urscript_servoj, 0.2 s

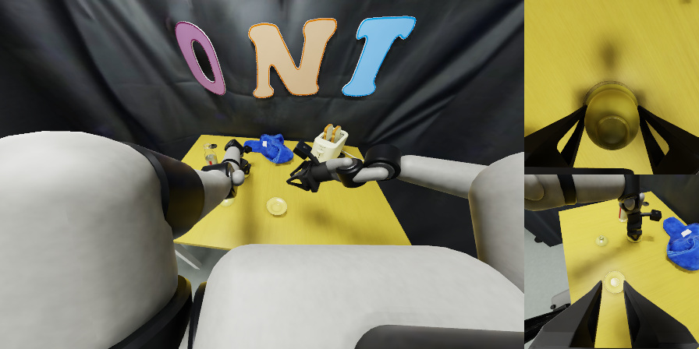R joints -33 77 -48 -147 53 31 -7, 404 -38 243, 35 68 -64, 89 -46 0, 32. L joints -36 -11 18 -42 -59 37 -54, 668 175 27, 30 -21 -93, -60 -80 -1, 77. Torso joints 632. Base. Camera 62 61 611, 70 0 -72, 1 -100 0
servoj([-0.5794, 1.3366, -0.8447, -2.5609, 0.9238, 0.5494, -0.1196]) # right
rq_move(163) # right
servoj([-0.6249, -0.1987, 0.3115, -0.7280, -1.0309, 0.6475, -0.9366]) # left
rq_move(37) # left
set_torso([0.632])
set_base([0.000, 0.000, 0.0000])

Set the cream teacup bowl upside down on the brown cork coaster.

servoj([-0.5851, 1.3383, -0.8421, -2.5636, 0.9275, 0.5500, -0.1196]) # right
rq_move(160) # right
servoj([-0.6266, -0.1988, 0.3122, -0.7281, -1.0336, 0.6482, -0.9394]) # left
rq_move(0) # left
set_torso([0.630])
set_base([0.000, 0.000, -0.0002])
